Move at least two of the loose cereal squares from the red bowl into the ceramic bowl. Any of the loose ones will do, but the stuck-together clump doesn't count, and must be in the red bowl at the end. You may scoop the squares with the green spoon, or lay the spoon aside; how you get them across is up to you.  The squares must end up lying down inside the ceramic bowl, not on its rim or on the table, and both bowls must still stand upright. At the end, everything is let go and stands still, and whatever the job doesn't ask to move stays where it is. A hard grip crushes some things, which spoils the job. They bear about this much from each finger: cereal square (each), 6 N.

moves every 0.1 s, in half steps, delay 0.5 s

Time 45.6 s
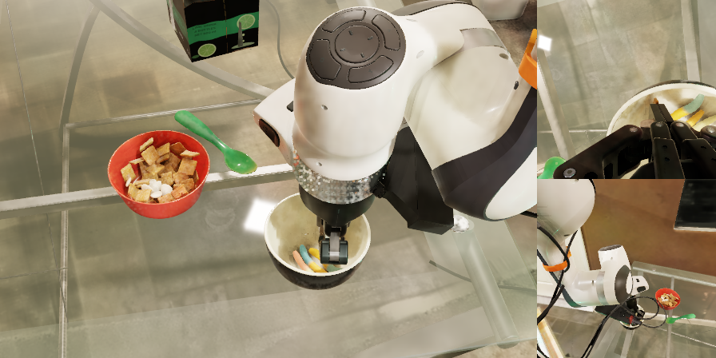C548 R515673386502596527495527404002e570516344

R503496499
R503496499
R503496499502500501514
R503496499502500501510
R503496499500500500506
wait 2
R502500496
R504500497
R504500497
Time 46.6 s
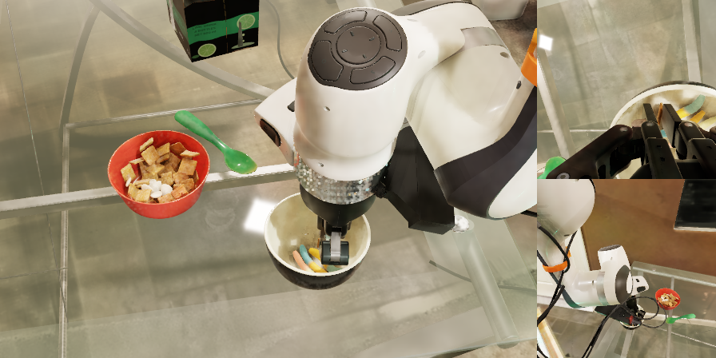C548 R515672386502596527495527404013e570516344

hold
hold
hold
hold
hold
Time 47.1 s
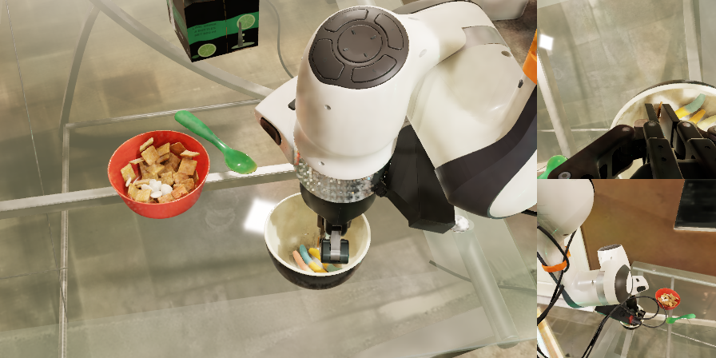C548 R515672386501596528495528404011e570516344

hold
hold
R495464493493500501500
R491426488484500500500
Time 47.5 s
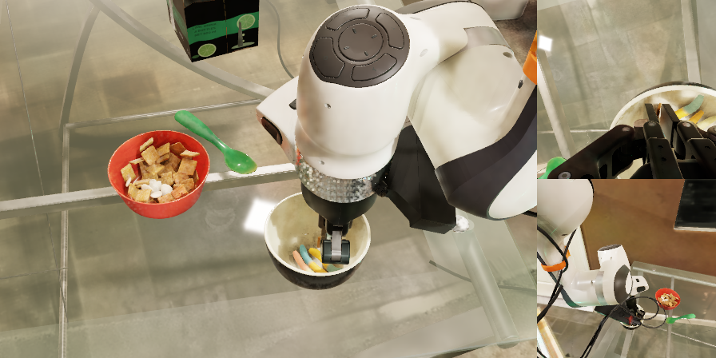C548 R516672386502596527495527404011e570516344

R479392489479496500500
R475372491477492501500e602466421
R455394503479484500500e562478449
R433428509485476499500
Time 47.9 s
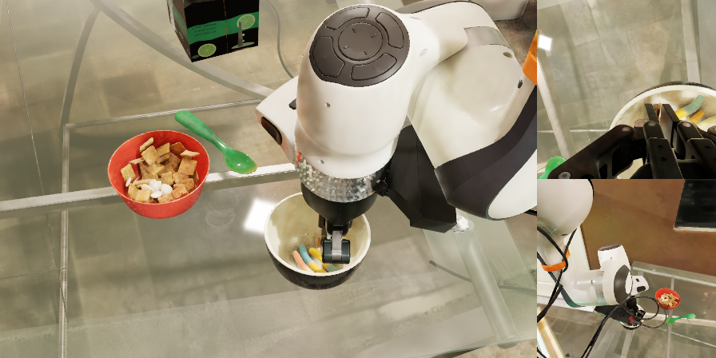C548 R515672386502596526495527404011e571515343

R421466519490474497500
R410496528491474495495
R400512537492474493495
R398520540492476493500
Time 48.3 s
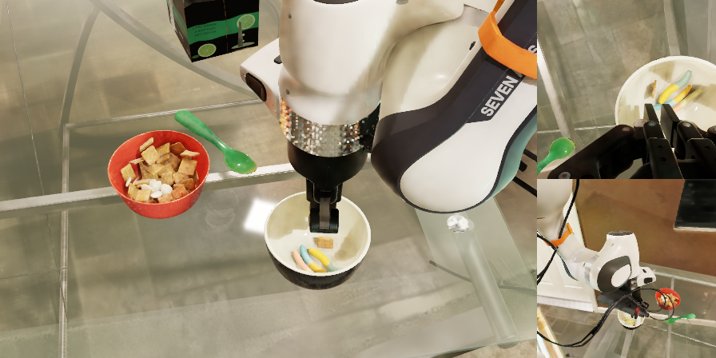C548 R512660385501599516495516401011e578512337

R392524544492476493500
R388524544492474493500
R392522544492476493500
R389522544492476493495
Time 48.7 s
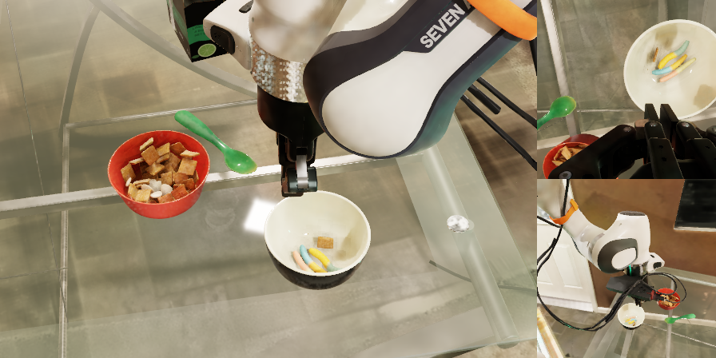C548 R503651386499599511508511401008e581511334

R391522545491476495495
R396522544493478496500
R420524538493484496500
R433524536495486497500
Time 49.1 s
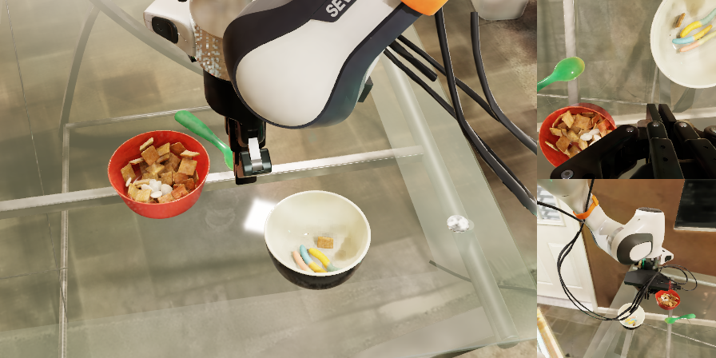C548 R490651390499600507521508403006e572514339

R441522534495488497500
R445520534495490497498
R449518531495492497498
R454520530497494496498
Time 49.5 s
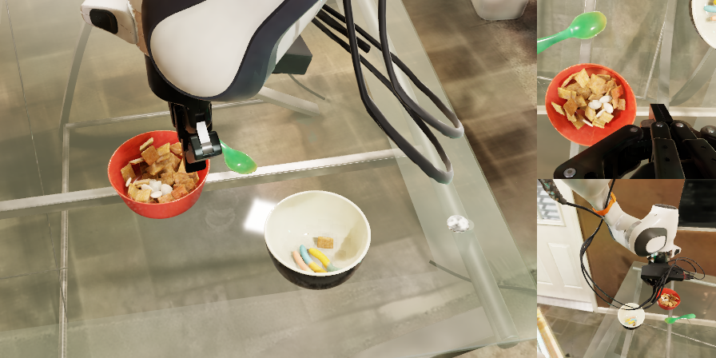C548 R477651394499600504533504406001e563518344

R461520526497494496498
R464520524497496496498
R466520525496496498498
R468518526496496498498
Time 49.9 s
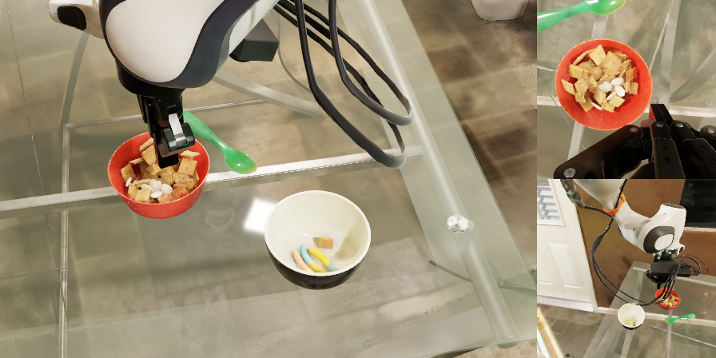C548 R470652396499600502540502408001e558522347

R470518525
R477518522
R481520519
R486520517
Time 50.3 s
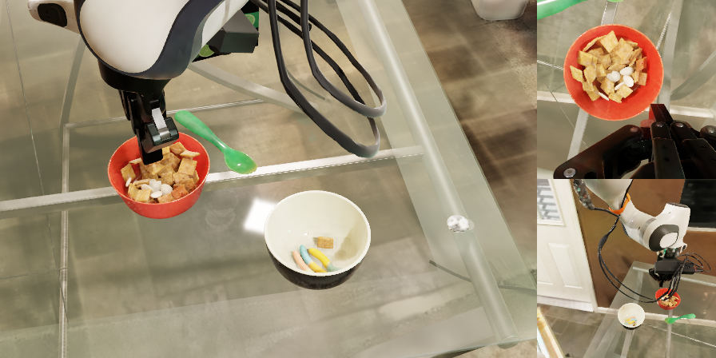C548 R466652397499600501543501410001e555524348

R489518517
R489518517
R489518517
R490516515
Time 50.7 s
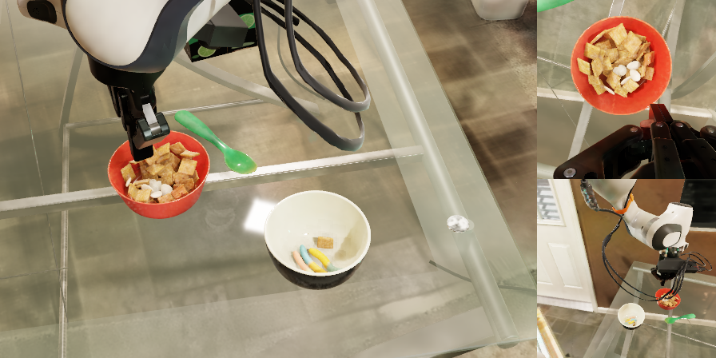C548 R464652398499600501545501411001e554525349

R492514511
R494508506
hold
R501496498
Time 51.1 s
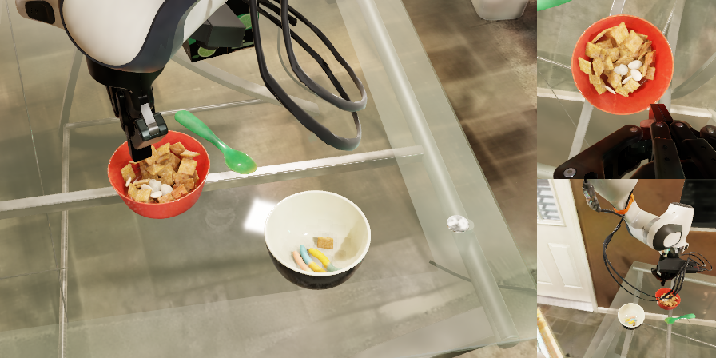C548 R463653399499600500545500411001e553526350

R504494497
R505494498
R505494498
R507496499
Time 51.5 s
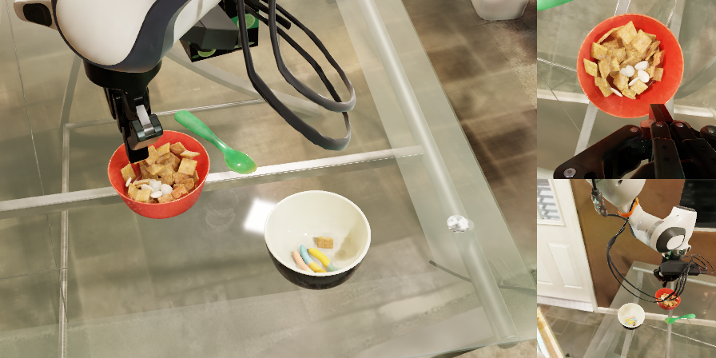C548 R462655401500600499545499410001e551528352

R507496499
R507496499
R507496499
R507496499
R505498498
R505500498
R505500498
R505502498
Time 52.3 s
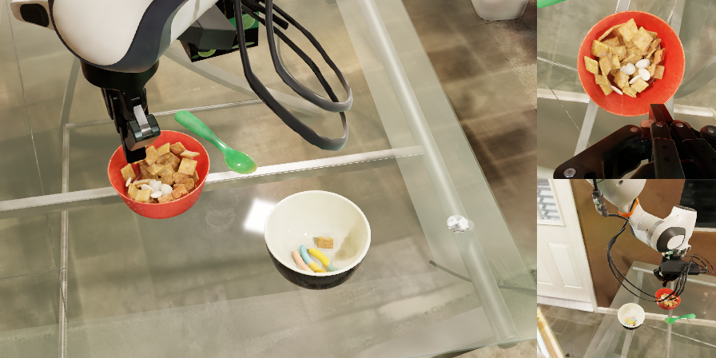C548 R462655400500600499545499411001e551528352

hold
hold
hold
hold
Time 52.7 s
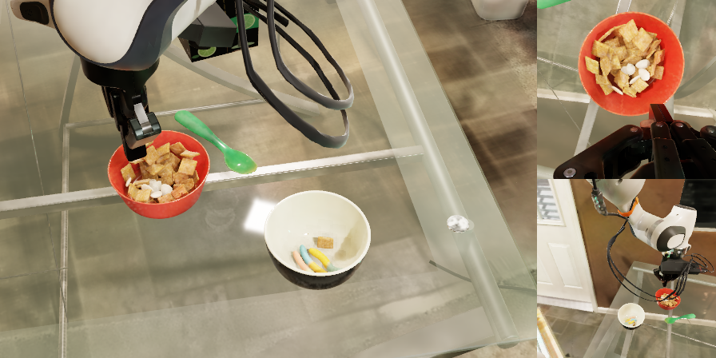C548 R462654400500600499545499411001e552528352

R496500503
R496500503
R496500503
hold
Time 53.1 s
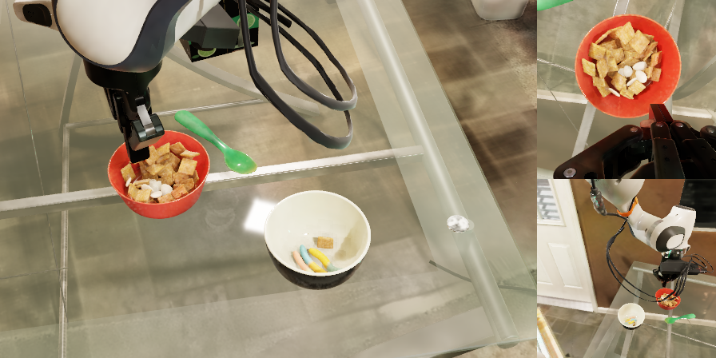C548 R463655400500600499545499411001e552527352

R519522503502506501498
R539542503502510501498
R554558502500514500498
R544546499500510500498
R529546497500508500498
R513542498
R505544498
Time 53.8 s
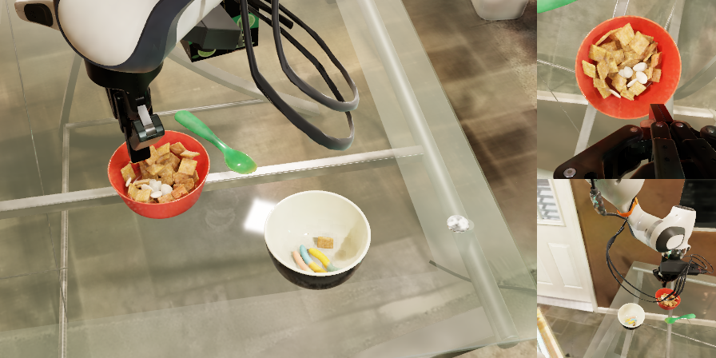C548 R463655400500600500543500410001e552527352

R502542501
R498542504
R495540504
R494534503
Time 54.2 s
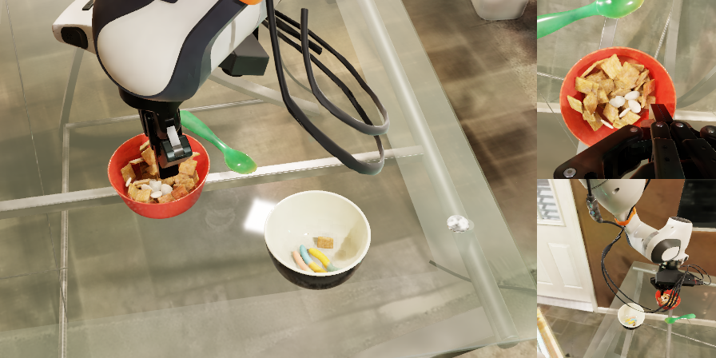C548 R470662401501600500539500408001e552527352

R493530505
R493528505
R493524505
R492524507
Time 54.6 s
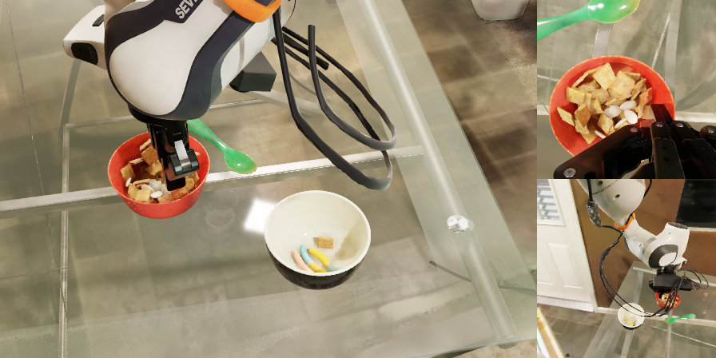C548 R472667400501600500538500408001e551528353

R491524509
R491524509
R490524510
R490524510
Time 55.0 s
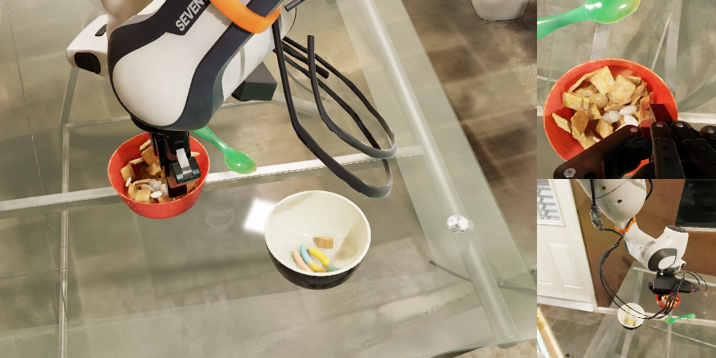C548 R472669400501600500538500408001e550529354

R488520509
R488518509
R488516509
R488514509
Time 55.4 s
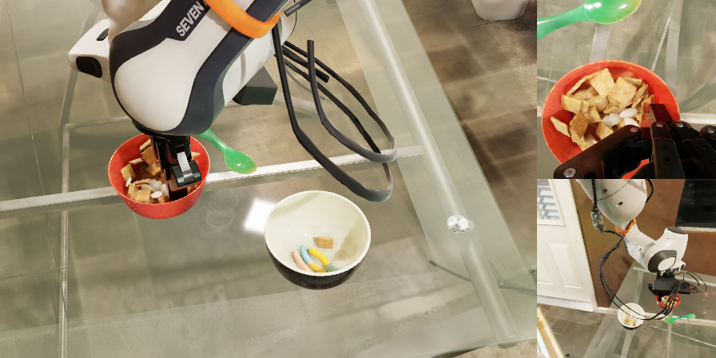C548 R472671400501600500538500408001e550530354

R488514509
R489514508
R490512506
R493506505
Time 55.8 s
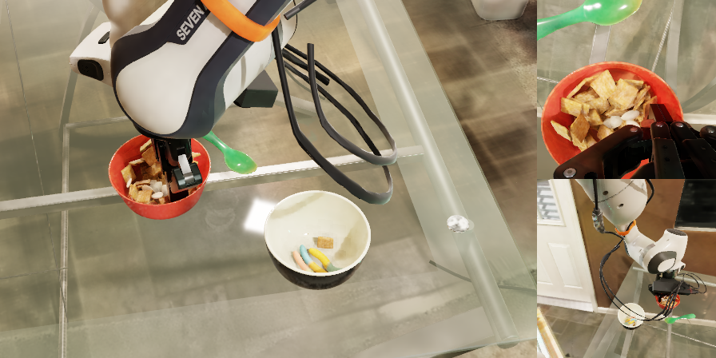C548 R472671400501600500538500407001e549530355

R494502503
hold
hold
R504498497
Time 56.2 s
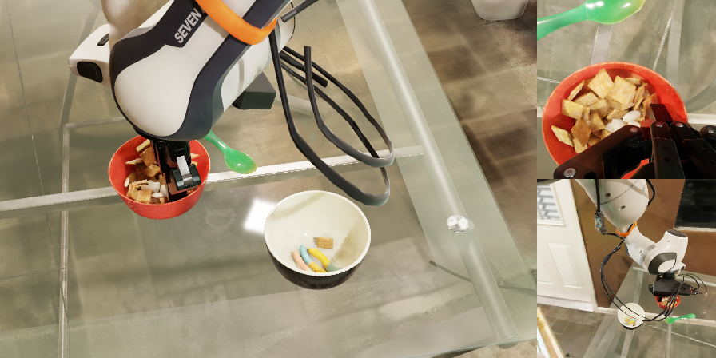C548 R471673401501600500538500407001e548531355

R504498497
R504498497
R504498497
R504498497
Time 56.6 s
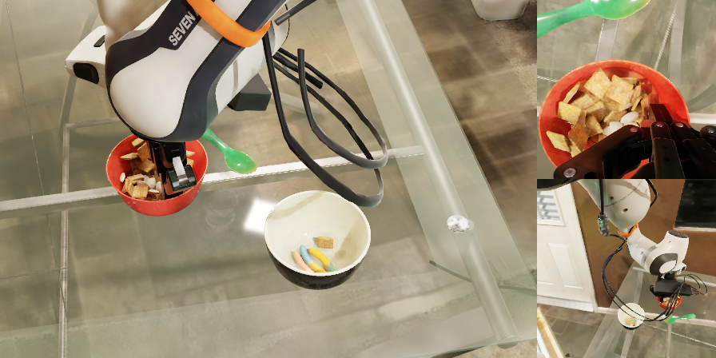C548 R470674402500600500538500407001e547532356

R504498497
R504498497
R503498499
hold
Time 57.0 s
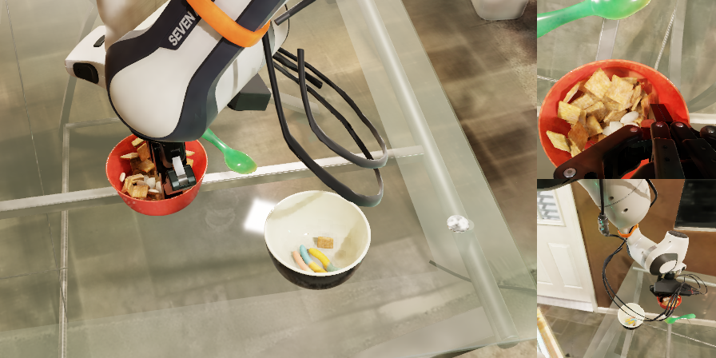C548 R470674402500600500538500407001e547532356

R502498501500500500514
R501498503500500500505
R500498504500500500505
hold
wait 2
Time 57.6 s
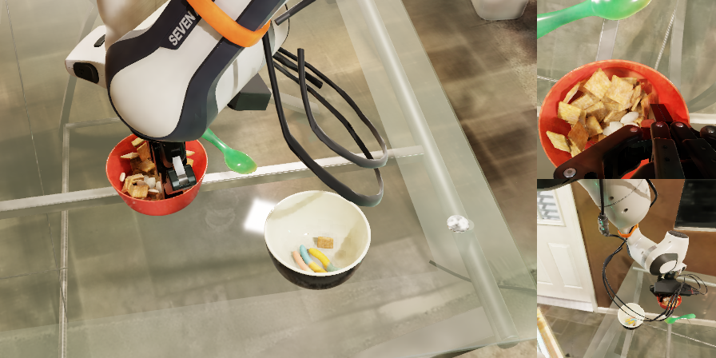C548 R470674402500600500538500407003e547532356

hold
hold
hold
R499498502
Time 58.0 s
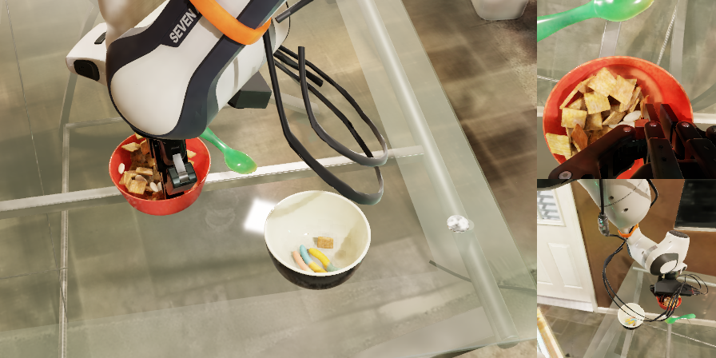C548 R470673402500600500537500407010e548532356

R499494502
R500490500
R500488500
R500476500
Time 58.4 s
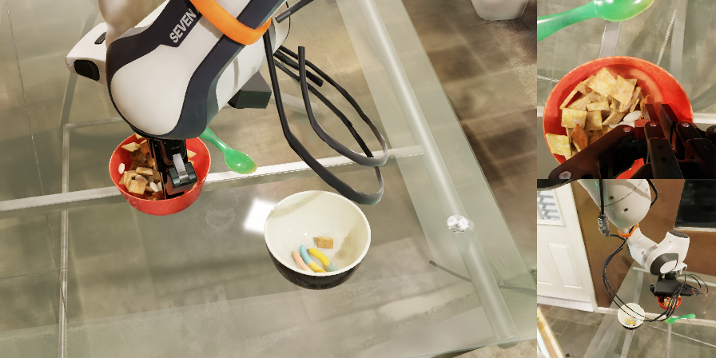C548 R470673402500600500537500407010e548532356

R500464500
R497438501
R496418500
R464408503
R435406506
R441432504
R459462500
R481488497
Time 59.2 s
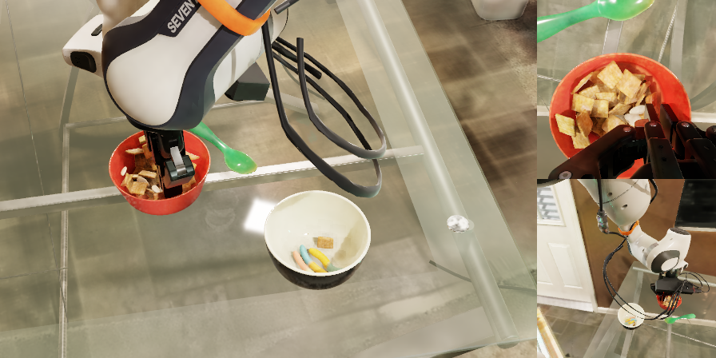C548 R470670403500600500537500407010e549531355

R493502496
R494504494
R494504494
R493502496
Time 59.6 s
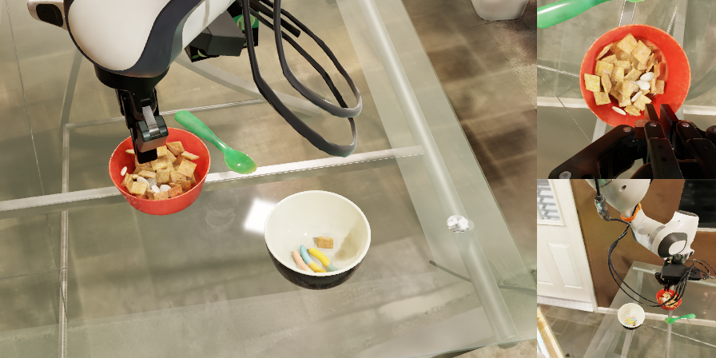C548 R463657404500600500539501408010e551529354

R493500496
R494500499
hold
hold
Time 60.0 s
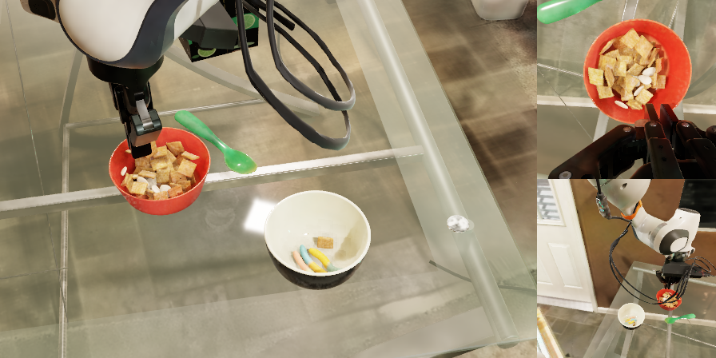C548 R462656404500600500539500408010e551529353

R503500504
R503500504
hold
hold
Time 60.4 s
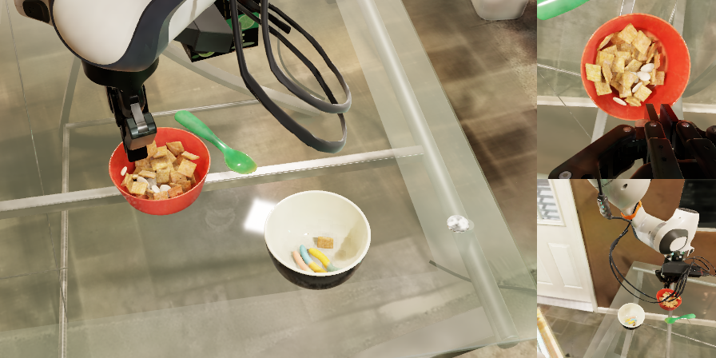C548 R461656403500600500538500408010e550529353

hold
hold
R505506503512508502512
R511514506523516503512
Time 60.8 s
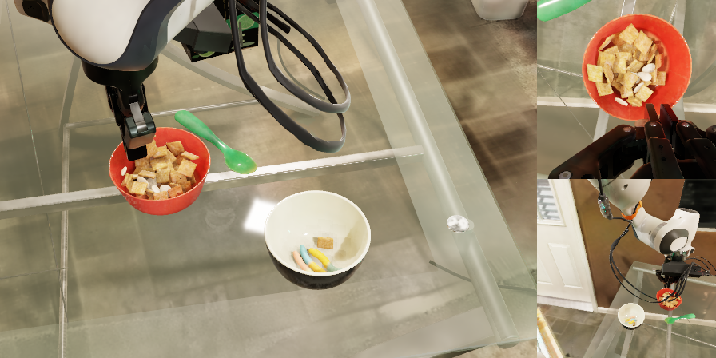C548 R461657404500600500538500407010e550530353

R513520505535524507508
R517526498540526510500
R518518492527518510500
R520512488524516511500
R521506495523518512500
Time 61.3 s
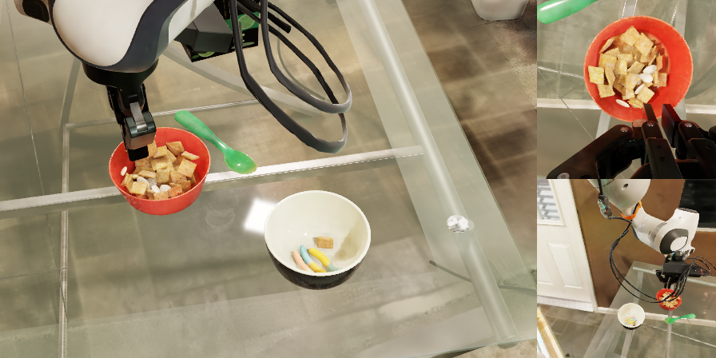C548 R461657405501600503536502407018e549530353

R522504501525518513500
R523506495525516513500
R522510489525516513500
R522510489524516515500
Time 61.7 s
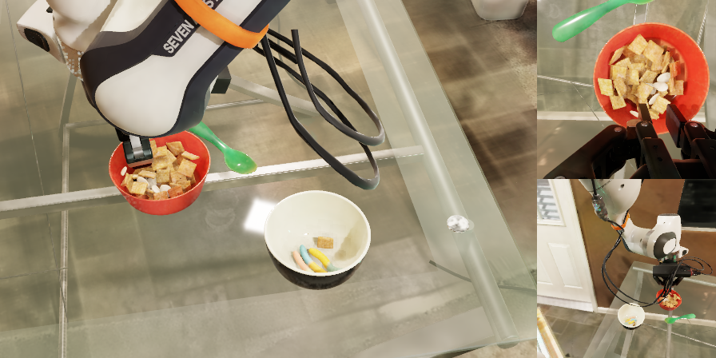C548 R462661406501598520525519405021e547529348

R517510486514512512500
R513510484504506509500
R511508488499502506500
R509506491
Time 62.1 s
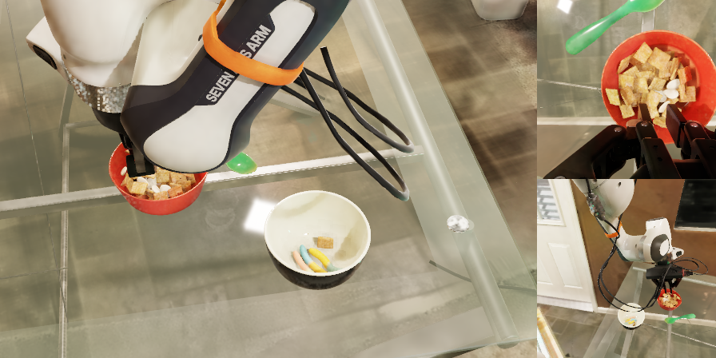C548 R463662408499594534516534407021e545529344

R509506491
R508508489
R508506489
R507504490
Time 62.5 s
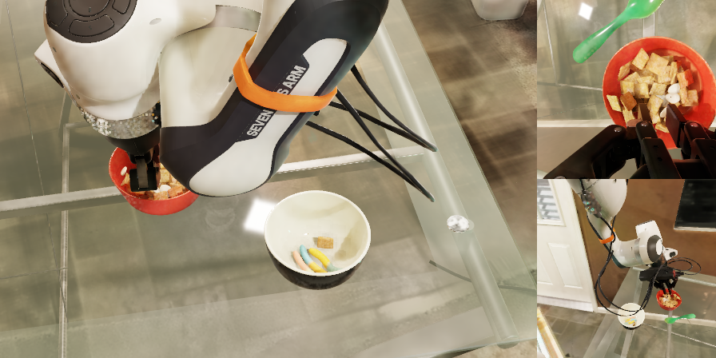C548 R464662407498590543509543410021e544529340

R505498496
R504494497
R501492498
R501492498
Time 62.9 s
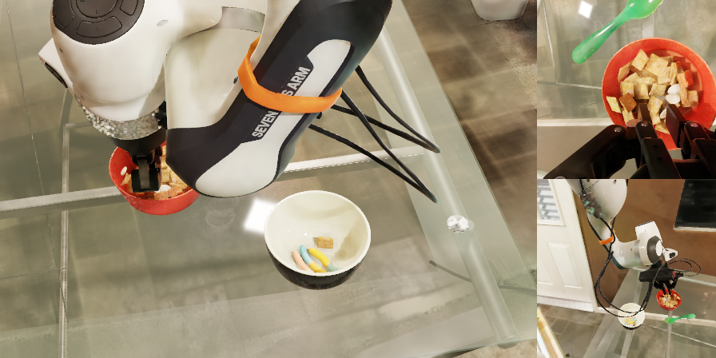C548 R465663407497590542508543410021e544529340

R501494498
hold
hold
hold
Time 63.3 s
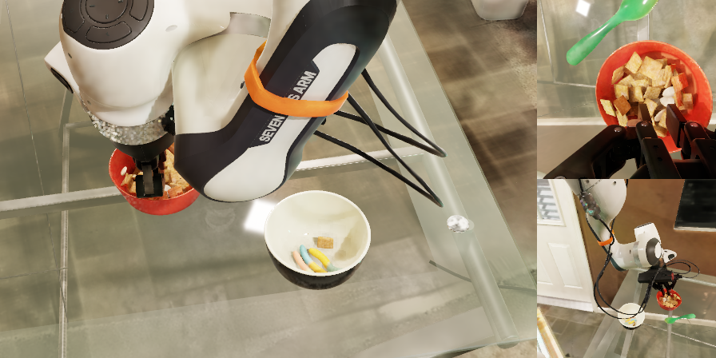C548 R465664406496591542508542410021e544529340

hold
hold
hold
R501514507
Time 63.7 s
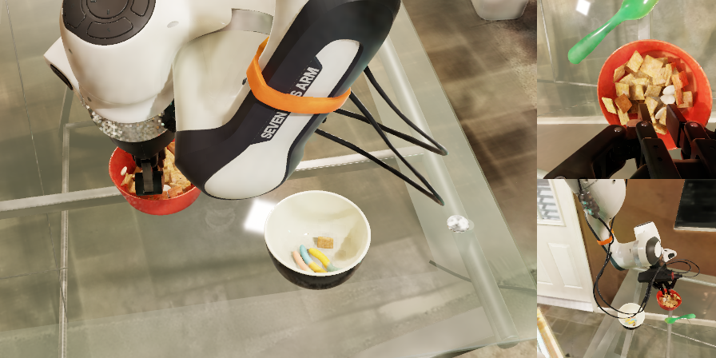C548 R465663406496591542508542410021e545528340

R501526510
R501534514
R500534516
R497536519
R491534520
R489532519
R487528520
R486528522
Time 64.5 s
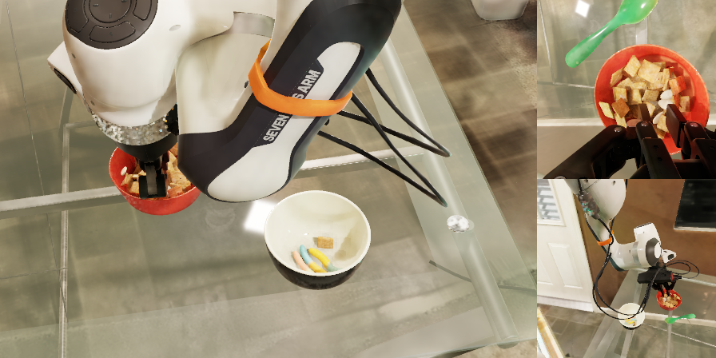C548 R466665406497591542509542410021e545529340

R483524523
R483522523
R481522522
R480520521
